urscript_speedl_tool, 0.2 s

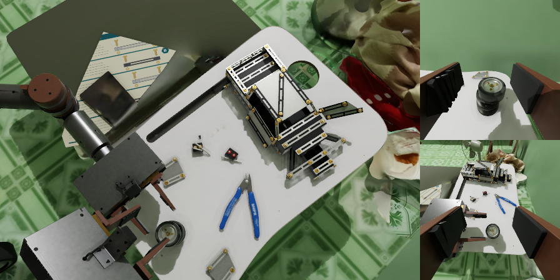R -100 515 19, 56 64 52, 68 0 -73, 56. L -102 625 47, 67 6 -74, -74 -1 -67, 55. Camera 719, -1 96 29, 100 1 0

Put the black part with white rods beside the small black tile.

speedl(in_tool([0.000, 0.000, 0.000, 0.00, 0.00, 0.00]), a=5) # right
rq_move(59) # right
speedl(in_tool([0.088, -0.004, -0.085, 0.02, -0.01, 0.02]), a=5) # left
rq_move(78) # left
